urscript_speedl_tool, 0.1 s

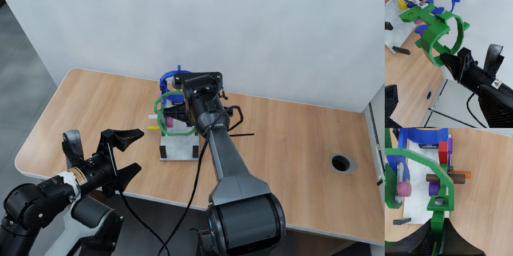R 17 617 458, -1 92 40, 100 0 2, 10. L -119 549 319, 65 35 68, 13 -93 35, 90. Camera 807, 1 82 57, 100 -1 0

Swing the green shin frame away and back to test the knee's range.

speedl(in_tool([0.000, 0.000, 0.000, 0.00, 0.00, 0.00]), a=5) # right
rq_move(234) # right
speedl(in_tool([0.000, 0.000, 0.000, 0.00, 0.00, 0.00]), a=5) # left
rq_move(0) # left
